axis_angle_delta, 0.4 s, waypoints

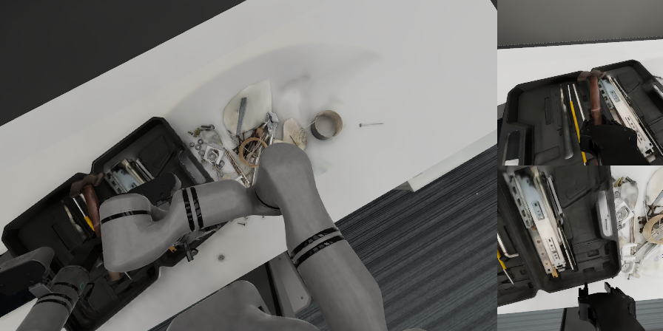R 187 -42 99, -26 -2 -96, -5 -100 3, 47. L 314 192 99, 46 -7 -89, -13 -99 1, 25. Camera 246 -192 706, 6 -5 -100, -49 -87 1

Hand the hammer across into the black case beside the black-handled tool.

right position: -5.8 1.8 -1.2; rotation: 0.14 0.36 0.92 11.7; gripper: 4.7
left position: -0.7 6.4 -0.1; rotation: 0.02 -0.03 1.00 11.7; gripper: 0.0
